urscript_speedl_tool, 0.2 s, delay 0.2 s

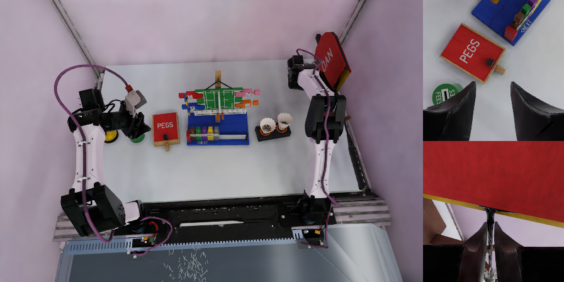R 486 836 649, 95 31 9, 32 -95 -5, 6. L -245 761 474, 64 57 51, 62 0 -78, 40. Camera 978, -1 88 47, 100 2 0

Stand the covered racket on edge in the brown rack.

speedl(in_tool([-0.001, -0.026, 0.010, -0.01, -0.03, -0.04]), a=5) # right
rq_move(255) # right
speedl(in_tool([0.000, 0.000, 0.000, 0.00, 0.00, 0.00]), a=5) # left
rq_move(139) # left
